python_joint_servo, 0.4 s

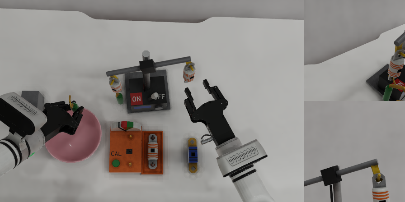R joints 5 103 -151 -69 -125 49 161, 407 -107 205, 89 45 0, 45 -89 0, 41. L joints -17 -62 151 116 15 -22 -81, 360 176 187, 63 -43 -64, -56 -83 0, 17. Camera 103 -10 1057, 31 1 -95, 3 -100 0
right.servo_j([0.082, 1.800, -2.628, -1.201, -2.188, 0.852, 2.806])
right.gripper.move(0.041)
left.servo_j([-0.293, -1.082, 2.631, 2.018, 0.258, -0.391, -1.406])
left.gripper.move(0.017)

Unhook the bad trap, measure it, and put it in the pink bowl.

right.servo_j([0.112, 1.813, -2.517, -1.326, -2.072, 0.622, 2.672])
right.gripper.move(0.042)
left.servo_j([-0.293, -1.081, 2.631, 2.018, 0.258, -0.391, -1.408])
left.gripper.move(0.000)
